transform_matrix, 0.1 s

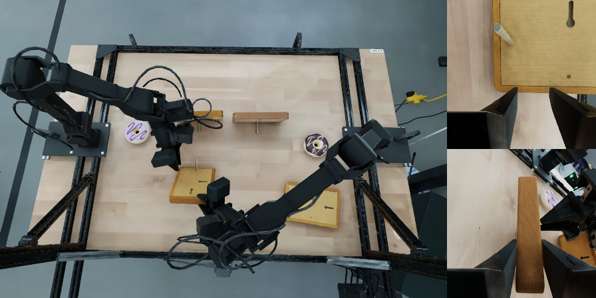R -211 64 127, 48 72 -51, 73 -1 68, 21. L -98 149 71, -64 -26 -72, -75 2 66, 29. Camera -299 -6 884, 30 1 -95, 2 -100 -1
right matrix: -0.483 0.732 0.481 -0.211 0.698 -0.010 0.716 0.064 0.529 0.681 -0.507 0.127; gripper: 0.021
left matrix: 0.161 -0.749 -0.642 -0.098 -0.965 0.018 -0.263 0.149 0.208 0.662 -0.720 0.071; gripper: 0.029

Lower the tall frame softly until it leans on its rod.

right matrix: -0.435 0.788 0.436 -0.199 0.694 -0.016 0.720 0.064 0.574 0.615 -0.540 0.134; gripper: 0.000
left matrix: 0.157 -0.764 -0.626 -0.101 -0.963 0.022 -0.268 0.162 0.219 0.645 -0.732 0.076; gripper: 0.030
